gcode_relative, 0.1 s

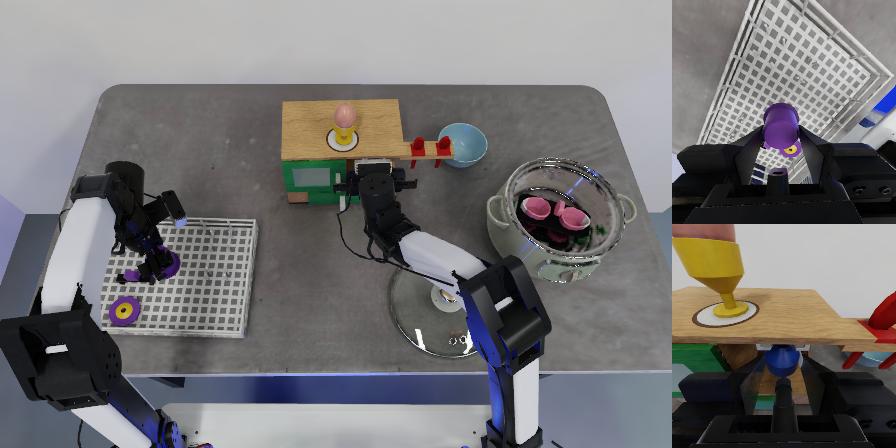R 545 -76 130, 94 4 -33, 4 -100 0, 44. L 336 348 115, 1 0 -100, -86 -51 -1, 50. Camera -4 8 915, 46 -1 -89, 0 -100 1

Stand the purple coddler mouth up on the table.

T1 G91 G1 X-0.6 Y-0.1 Z-0.2 A0.0 B0.0 C0.0 S0.0
T2 G91 G1 X0.0 Y0.0 Z0.0 A0.0 B0.0 C0.0 S6.1
